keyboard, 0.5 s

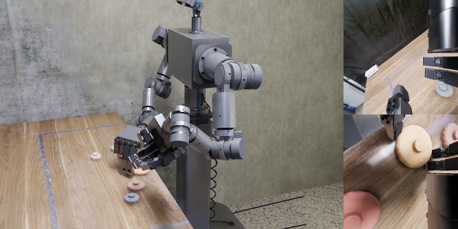R -149 852 1665, 4 100 -2, 92 -2 39, 81, tips -104 -28 156, -154 -122 149, -125 -136 152, -51 -80 42, -35 -101 41. L -116 673 1336, -77 36 -53, -55 4 83, 66, tips -107 46 148, -132 115 147, -110 135 150, -47 84 40, -29 104 39. Base. Head 0 60. Camera 878, 0 34 94, 100 0 0

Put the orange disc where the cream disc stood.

R> r19 j1 x5 L> x3
